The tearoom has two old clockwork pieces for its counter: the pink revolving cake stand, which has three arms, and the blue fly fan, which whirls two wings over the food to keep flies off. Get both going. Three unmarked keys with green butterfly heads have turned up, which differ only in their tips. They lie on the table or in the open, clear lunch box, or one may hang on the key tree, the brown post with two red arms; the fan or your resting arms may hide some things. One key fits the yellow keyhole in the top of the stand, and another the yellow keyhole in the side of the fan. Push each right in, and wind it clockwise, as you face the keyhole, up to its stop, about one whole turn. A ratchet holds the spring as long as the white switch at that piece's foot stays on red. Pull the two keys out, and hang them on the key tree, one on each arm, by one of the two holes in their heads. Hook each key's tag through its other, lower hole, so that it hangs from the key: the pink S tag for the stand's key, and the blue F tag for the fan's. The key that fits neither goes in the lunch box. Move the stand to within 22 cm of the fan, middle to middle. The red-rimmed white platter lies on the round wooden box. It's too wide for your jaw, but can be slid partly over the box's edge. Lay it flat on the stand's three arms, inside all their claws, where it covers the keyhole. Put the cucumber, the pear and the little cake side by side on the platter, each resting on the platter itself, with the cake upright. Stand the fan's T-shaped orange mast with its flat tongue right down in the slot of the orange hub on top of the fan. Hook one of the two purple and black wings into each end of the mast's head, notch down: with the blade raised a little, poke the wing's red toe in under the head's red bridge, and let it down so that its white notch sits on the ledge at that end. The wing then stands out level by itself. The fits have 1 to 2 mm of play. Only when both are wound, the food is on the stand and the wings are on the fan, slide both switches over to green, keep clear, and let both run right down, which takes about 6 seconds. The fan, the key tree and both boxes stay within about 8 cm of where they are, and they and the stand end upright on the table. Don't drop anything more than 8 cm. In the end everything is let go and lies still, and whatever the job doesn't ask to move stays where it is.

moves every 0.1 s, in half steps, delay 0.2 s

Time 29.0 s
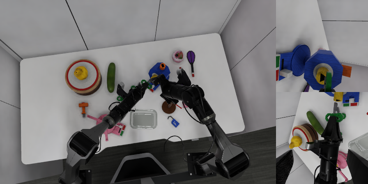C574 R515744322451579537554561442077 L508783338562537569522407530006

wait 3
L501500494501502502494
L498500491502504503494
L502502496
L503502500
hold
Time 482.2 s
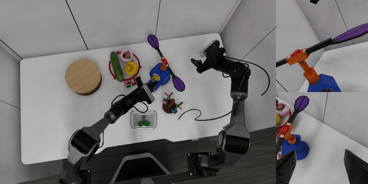C574 R562741357456567560575491565069 L519777336570533564550541424000

L503618475419472474500
L515618481428474475500
L515604491449482483500
L512582499469488489500
L507562500485494497500
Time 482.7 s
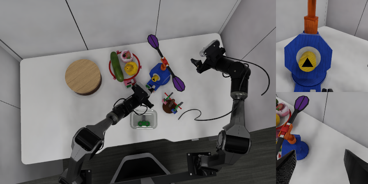C574 R562741357456567560575491565069 L519796333566551556570488429000

L504548499493498498500
L504530499
L503518500
L502512499
L502510499
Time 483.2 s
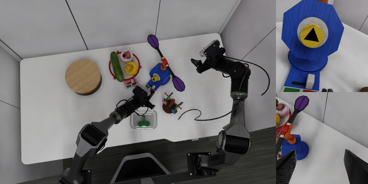C574 R562741357456567560575491565069 L519804333565553554571482432000

L500512500
L500512500
L500512500
L499512498
L499512498
L499514498
L499514498
L499512498
L499512498
L499514498
L499514498
L506520505
L514528512
L521536517
L523540517
